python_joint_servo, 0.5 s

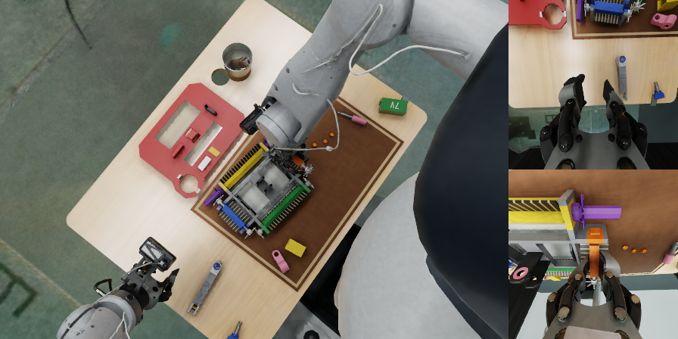R joints 0 -85 -65 -80 88 26 10, 282 -127 60, -15 1 -99, -12 -99 1, 16. L joints 1 -52 64 -70 43 -22 30, 349 260 123, -1 -57 -82, -100 0 0, 30. Camera 224 105 1109, 10 -14 -98, -80 -60 0
right.servo_j([0.007, -1.479, -1.133, -1.388, 1.537, 0.458, 0.174])
right.gripper.move(0.016)
left.servo_j([0.011, -0.907, 1.113, -1.226, 0.751, -0.376, 0.518])
left.gripper.move(0.030)

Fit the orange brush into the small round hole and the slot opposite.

right.servo_j([0.006, -1.468, -1.126, -1.461, 1.559, 0.467, -0.008])
right.gripper.move(0.000)
